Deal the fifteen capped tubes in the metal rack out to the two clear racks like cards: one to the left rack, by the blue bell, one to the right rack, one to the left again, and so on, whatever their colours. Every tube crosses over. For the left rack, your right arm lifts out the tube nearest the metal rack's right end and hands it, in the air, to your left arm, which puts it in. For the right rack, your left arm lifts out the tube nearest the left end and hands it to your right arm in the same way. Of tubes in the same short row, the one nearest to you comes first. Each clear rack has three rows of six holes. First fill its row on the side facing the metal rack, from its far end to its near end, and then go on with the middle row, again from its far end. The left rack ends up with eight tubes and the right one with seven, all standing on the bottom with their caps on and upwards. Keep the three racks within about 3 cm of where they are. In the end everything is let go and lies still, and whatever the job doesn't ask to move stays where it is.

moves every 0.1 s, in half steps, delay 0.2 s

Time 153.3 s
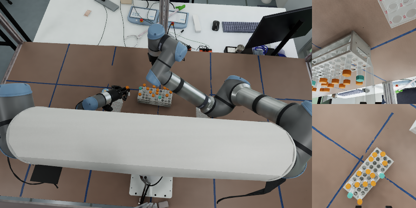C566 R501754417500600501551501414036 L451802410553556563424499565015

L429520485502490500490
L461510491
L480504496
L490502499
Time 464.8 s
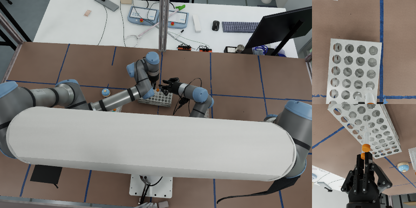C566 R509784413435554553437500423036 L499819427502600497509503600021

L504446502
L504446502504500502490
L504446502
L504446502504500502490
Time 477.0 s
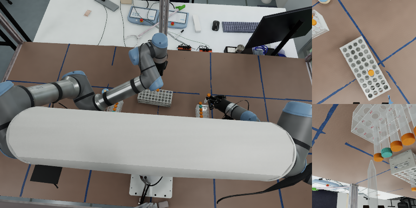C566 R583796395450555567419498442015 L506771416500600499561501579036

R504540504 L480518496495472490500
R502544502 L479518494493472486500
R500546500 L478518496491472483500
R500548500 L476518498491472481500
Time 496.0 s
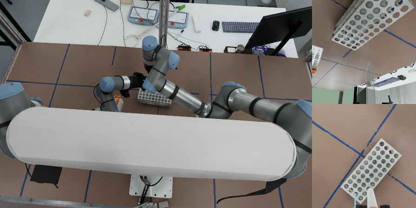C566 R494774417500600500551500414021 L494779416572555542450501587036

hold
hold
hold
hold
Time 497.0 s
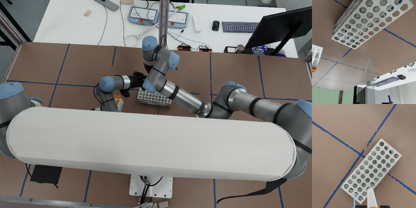C566 R494774417500600500551500414021 L494779417573555542450501586023

L500500500500500500485
L500500500500500500485
L500500500500500500485
R500500500500500500516
R500498500500500500516
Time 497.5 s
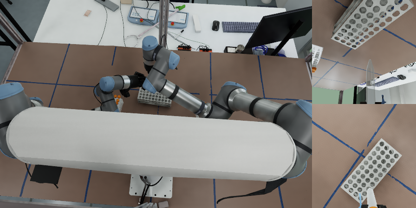C566 R494774417500600500551500414021 L494779417573555542450501587015

R502488502500500500516
R504476502500500500516
R504476502500500500514
R502478502
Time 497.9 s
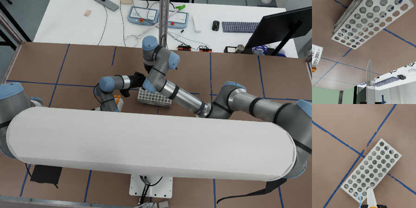C566 R494773417500600500551500414036 L494779417573555542450501587015

R500484502
R498490502
R498494500
hold
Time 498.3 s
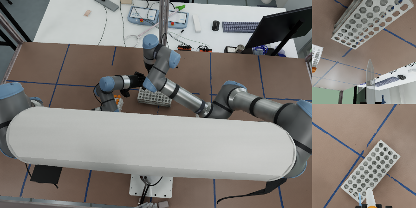C566 R495771417500600500551500414036 L494779417573555542450501587015

hold
hold
hold
hold
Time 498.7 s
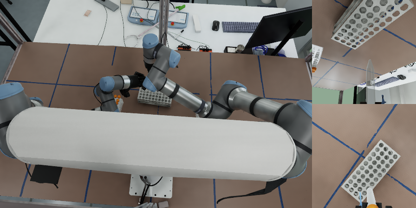C566 R494770417500600500551500414036 L494779417573555542450501587015

L484510497
L435532493500496500490
L368560482500492500490
L295582466500488500490
L235590448500486500490
L278570455500488500490
L257558444500486500490
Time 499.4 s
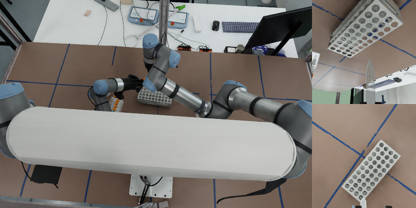C566 R494770417500600500551500414036 L477786414571555544447501585015

L256540436500486500490
L264526434502488500490
L303514441502490500490
L364504458500494500490
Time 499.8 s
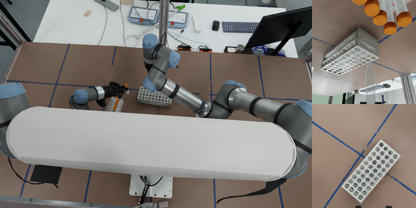C566 R494771417500600500551500414036 L447794408568555548442500581015

L420500474
L459498485
L479500492
L490500497
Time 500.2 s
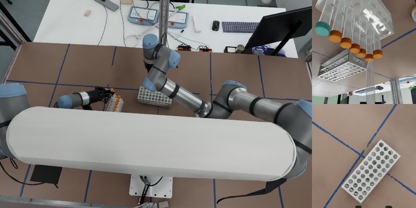C566 R494771417500600500551500414036 L432794403567555550440500580015

L496500498
hold
hold
hold
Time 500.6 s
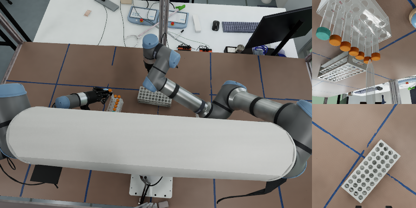C566 R494771417500600500551500414036 L430794402567555550440500580015

hold
hold
hold
hold
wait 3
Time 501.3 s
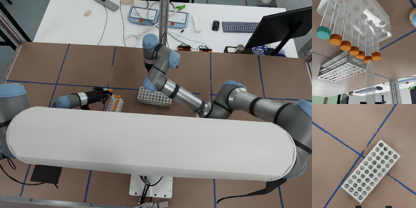C566 R494771417500600500551500414036 L430794402567555550440501580015

hold
R510496503 L494512502498500498490
R518492505 L490522507494502496490
R520490504 L490522507494504496490
R529486506 L494528506496502496490
R533486506 L496534504
R537484507 L498538502
R541482507 L500542500
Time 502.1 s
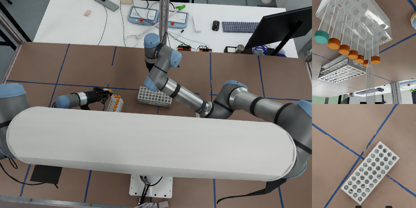C566 R497770418500600500551500414036 L429797403568555548441503580015

R543482507 L500546498
R543480507 L502546498
R543480507 L502548498
R543480509 L502548498
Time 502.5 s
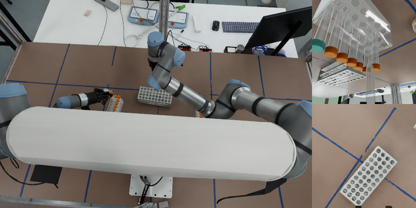C566 R502768419500600500551500414036 L429802403568555548441503580015

R545480509 L502548498
R545480509 L502548498
R545480507 L502546498
R545480507 L500546498
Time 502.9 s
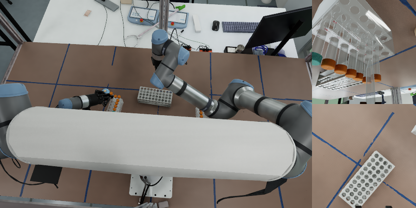C566 R507765419500600500551500414036 L430808403568555548441503580015

R543482507 L500544498
R541482507 L500544498
R537484507 L502540498
R535484505 L502538498
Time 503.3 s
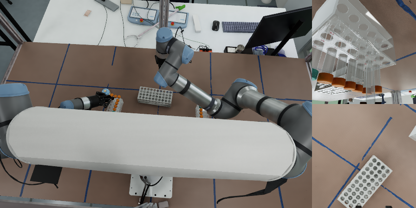C566 R512763420500600500551500414036 L429814403568555548441503580015

R533486506 L502534498
R529486506 L502532498
R526488504 L502528498
R524488504 L502526498
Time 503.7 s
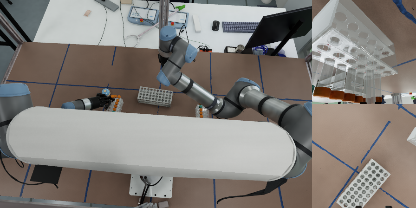C566 R516761421500600500551500414036 L430818403568555548441503580015

R522490504 L500522500
R520490502 L500520500
R518492503 L500518500
R516492503 L500516498
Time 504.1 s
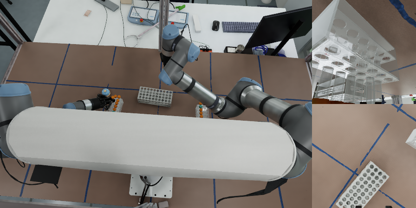C566 R518760421500600500551500414036 L430821403568555548441503580015

R514492503 L502516498
R514494503 L502514498
R512494503 L502512498
R512494501 L502512498
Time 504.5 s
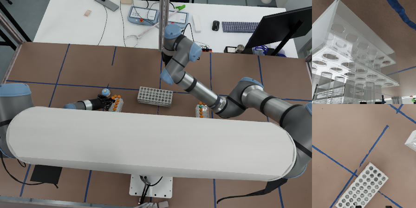C566 R520759422500600500551500414036 L430823403568555548441503580015

R510494501 L500510498
R510496501 L500510500
R508496501 L500508500
R508496501 L500508500
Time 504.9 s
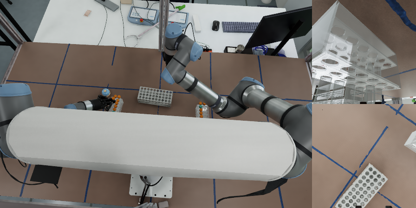C566 R521759422500600500551500414036 L430824403568555548441503580015

R508496501 L500508498
R508496501 L500508498
R508496501 L502508498
R508494501 L502508498
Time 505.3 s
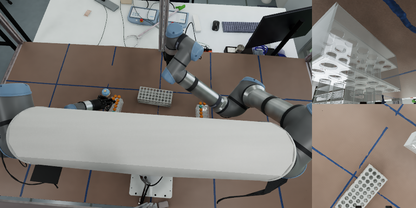C566 R522759422500600500551500414036 L430825403568555548441503580015

R508494501 L502508498
R508496501 L500508500
R508496501 L500508500
R508496501 L500508500
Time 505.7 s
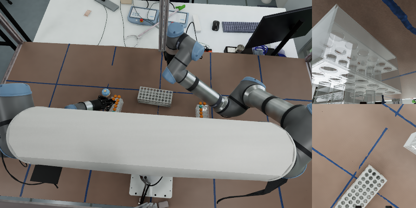C566 R523758422500600500551500414036 L430826403568555548441503580015

R506498502 L500506498
R504498500 L500504498
hold
hold
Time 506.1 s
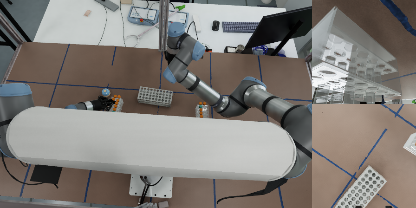C566 R524758422500600500551500414036 L430827403568555548441503580015

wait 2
L500502500500500500514
L500500500500500500507
L494496494500500500507
L485492489500500500507
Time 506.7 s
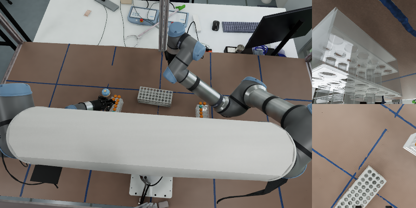C566 R524758422500600500551500414036 L430827403568555548441503580015

L479484484
L475478482498500502500
L477470484496502506500
L481466487495502508500
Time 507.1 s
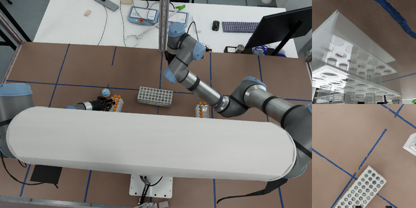C566 R524758422500600500551500414036 L428826401568555548441503580022

L485462491495502510500
L490458495495500512500
L494456496495500512500
L496456498493500513500
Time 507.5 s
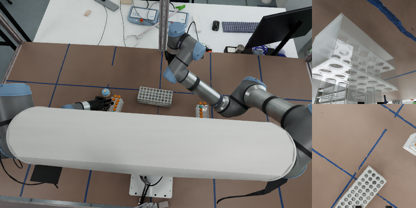C566 R524758422500600500551500414036 L426822400567558546441503581022

L498456500493500513500
L500456500493500513500
L502456500493500513500
L504456500495500512500
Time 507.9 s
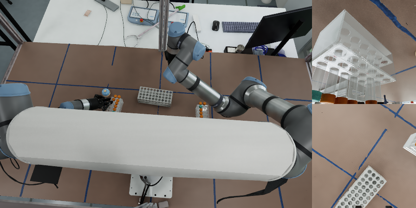C566 R524758422500600500551500414036 L426817399564563545441502581022

L508456499495500512500
L510456499495500510500
L512458499495500510500
L514458499495500510500
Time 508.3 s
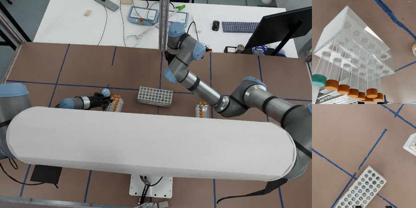C566 R524758422500600500551500414036 L427812399561567543441501581022

L510468499495500508500
L506478500496500506500
L504486500
L502492500
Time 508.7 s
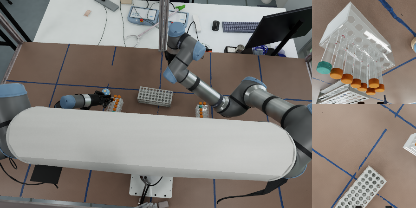C566 R524758422500600500551500414036 L428808399558570542441501581022

L502494500
L500496500
hold
hold
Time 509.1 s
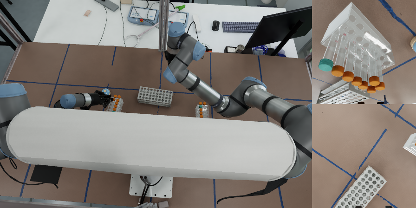C566 R524758422500600500551500414036 L429807399557571541441500581022

hold
hold
hold
hold
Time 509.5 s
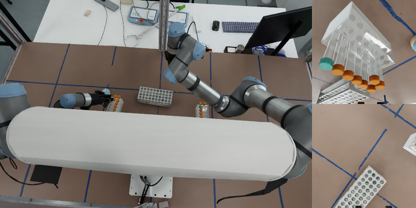C566 R524758422500600500551500414036 L429807399557571541441500581022

hold
hold
hold
hold
